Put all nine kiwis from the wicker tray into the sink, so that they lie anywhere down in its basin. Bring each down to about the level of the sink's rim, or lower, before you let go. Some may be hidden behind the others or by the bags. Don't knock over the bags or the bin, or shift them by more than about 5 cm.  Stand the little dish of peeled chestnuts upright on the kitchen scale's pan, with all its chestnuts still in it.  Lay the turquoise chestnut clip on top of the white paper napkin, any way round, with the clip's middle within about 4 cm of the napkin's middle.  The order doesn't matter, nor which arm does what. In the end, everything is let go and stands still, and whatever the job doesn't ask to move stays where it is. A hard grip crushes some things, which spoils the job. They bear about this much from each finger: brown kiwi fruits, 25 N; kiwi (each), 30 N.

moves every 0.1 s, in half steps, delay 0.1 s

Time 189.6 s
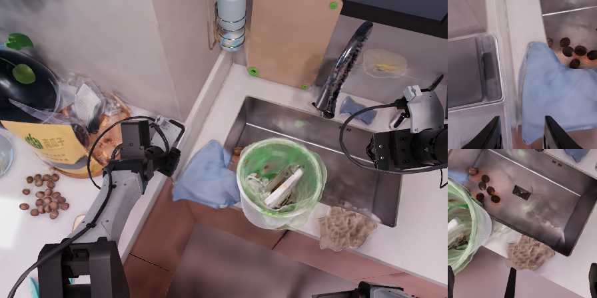C563 R577631319496589546599497513098 L457682342523578558589507455032

L448522436475484503500
L446524435477484504500
L443520434480484503500
L430514428480480503500
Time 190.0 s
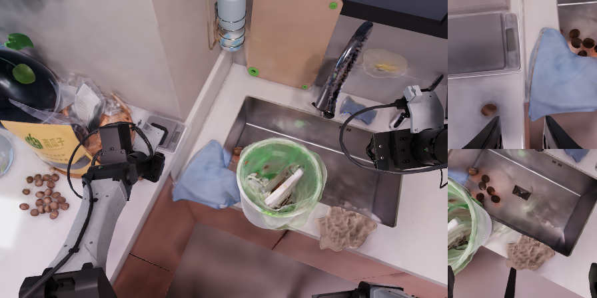C563 R577631319496589546599497513098 L448678335517581556593506463032

L444516441483484504500
L446522442483486504495
L444528436481488503495
L432528429480486503500
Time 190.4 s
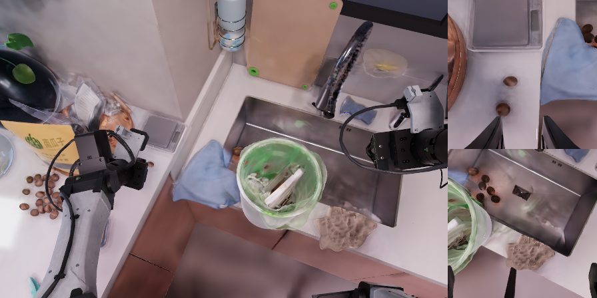C563 R577631319496589546599497513098 L438674328511582556596506472028

L444528441482488501500
L449530440482490501500
L449534439483490500500
L439536432483488500500
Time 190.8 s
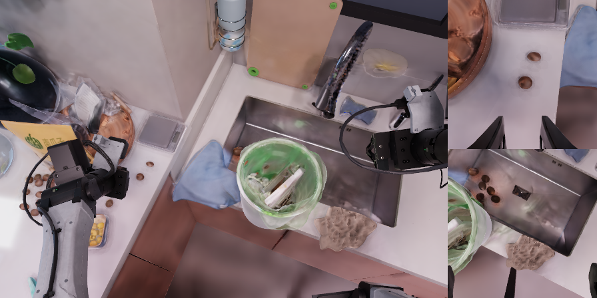C563 R577631319496589546599497513098 L428673321504584554598508480027

L450534441484490498500
L456536443486492498495
L454538443486494497495
L444538436486492497500
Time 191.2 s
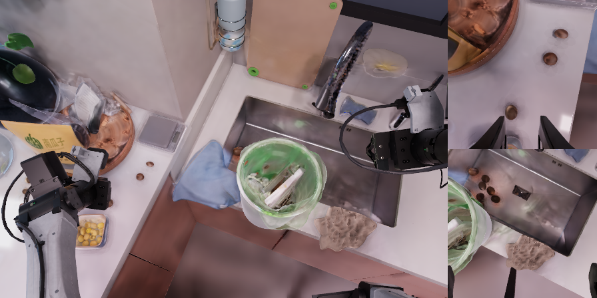C563 R577631319496589546599497513098 L417673313498586552599509489024

L454536447486494497500
L461540448487496495500
L459542447487496495500
L452544444487494495500
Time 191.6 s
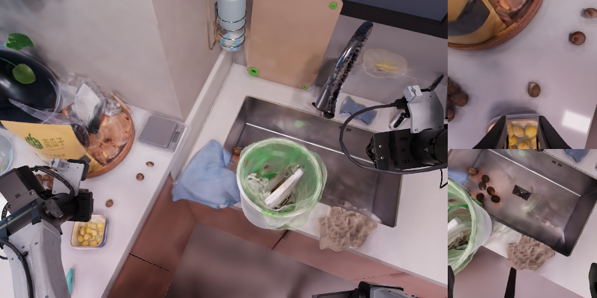C563 R577631319496589546599497513098 L407674306493587550599510495023

L460544449488494493500
L470546458488496493494
L477548465489498491494
L479550468489498489500
